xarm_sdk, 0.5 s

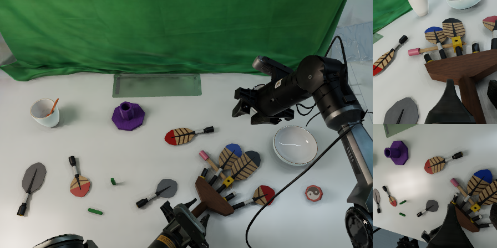R 395 -137 223, 18 41 -90, -13 -89 -43, 46. L 223 -30 38, 70 -56 -44, -71 -65 -29, 45. Camera 12 15 824, 51 -2 -86, -1 -100 2
right.set_servo_cartesian([394.7, -137.4, 222.7, -154.2, -6.0, -11.0])
right.set_gripper_position(395)
left.set_servo_cartesian([222.7, -30.5, 37.9, -146.6, -58.0, -76.8])
left.set_gripper_position(384)

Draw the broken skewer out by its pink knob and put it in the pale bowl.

right.set_servo_cartesian([394.7, -137.4, 222.6, -154.2, -5.9, -11.0])
right.set_gripper_position(401)
left.set_servo_cartesian([204.6, -15.2, 48.0, -146.6, -57.9, -77.0])
left.set_gripper_position(390)
